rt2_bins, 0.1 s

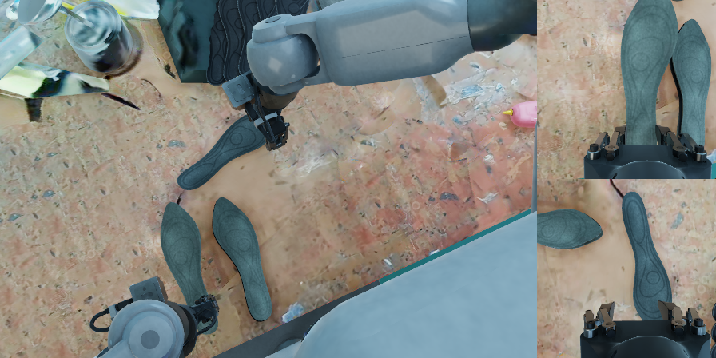R 431 -102 82, -2 12 -99, 100 9 -1, 64. L 192 123 68, 12 -17 -98, -6 -99 16, 41. Camera 122 25 1130, 21 -10 -97, -42 -91 0

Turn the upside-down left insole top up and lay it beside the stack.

0 132 127 127 124 126 130 69 126 129 126 131 131 131 195
